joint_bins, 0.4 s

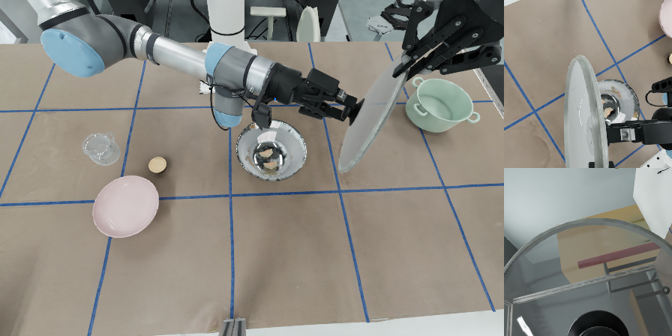R joints 29 -22 56 5 80 123, 561 251 425, 50 86 2, -20 14 -97, 59. L joints -80 -150 -100 -25 -148 21, 586 288 548, -13 -20 -97, -49 -84 24, 13. Camera 857 24 807, -41 6 -91, 6 100 3

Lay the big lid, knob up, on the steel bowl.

128 128 128 129 128 128 14 128 128 128 128 128 128 0
